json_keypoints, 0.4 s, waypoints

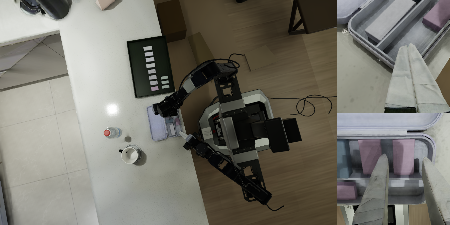R 367 -220 35, 26 -1 -96, -3 -100 0, 31. L 315 -57 21, 56 -72 -41, -79 -62 0, 0. Camera 389 -92 1234, -2 -9 -100, -97 23 0
{"right": {"points": [335.9, -219.0, 150.3, 368.1, -194.9, 34.5, 366.7, -245.6, 34.6]}, "left": {"points": [247.7, 29.0, 69.5, 307.6, -63.4, 20.7, 323.3, -51.1, 20.8]}}

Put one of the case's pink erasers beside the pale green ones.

{"right": {"points": [335.9, -219.6, 140.3, 367.9, -194.9, 24.6, 366.9, -245.6, 24.5]}, "left": {"points": [245.6, 31.3, 64.4, 303.9, -60.7, 13.0, 319.8, -48.5, 13.1]}}
